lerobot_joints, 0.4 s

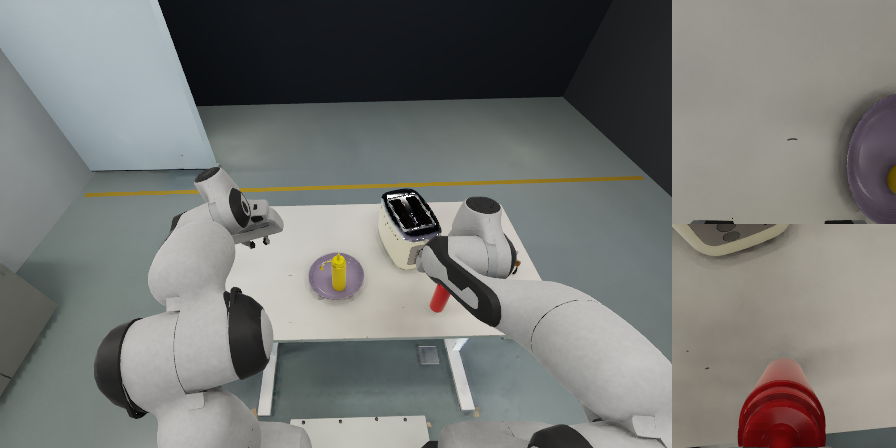R joints -1 -25 1 -146 1 121 50, 404 -241 210, 1 0 -100, -8 -100 0, 9. L joints -2 0 13 -119 -17 116 59, 534 316 207, 1 -26 -97, 10 -96 26, 35. Camera -83 61 961, 68 2 -74, 0 -100 -2
{"right_j1.pos": -0.7, "right_j2.pos": -25.2, "right_j3.pos": 1.4, "right_j4.pos": -145.6, "right_j5.pos": 0.7, "right_j6.pos": 121.0, "right_j7.pos": 50.2, "right_grip.pos": 11, "left_j1.pos": -2.0, "left_j2.pos": 0.1, "left_j3.pos": 13.0, "left_j4.pos": -119.5, "left_j5.pos": -16.6, "left_j6.pos": 116.4, "left_j7.pos": 58.6, "left_grip.pos": 44}

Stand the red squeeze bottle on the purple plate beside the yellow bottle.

{"right_j1.pos": -0.8, "right_j2.pos": -27.5, "right_j3.pos": 1.4, "right_j4.pos": -144.6, "right_j5.pos": 0.4, "right_j6.pos": 117.0, "right_j7.pos": 50.3, "right_grip.pos": 0, "left_j1.pos": -2.0, "left_j2.pos": 0.1, "left_j3.pos": 13.0, "left_j4.pos": -119.5, "left_j5.pos": -16.5, "left_j6.pos": 116.4, "left_j7.pos": 58.6, "left_grip.pos": 46}
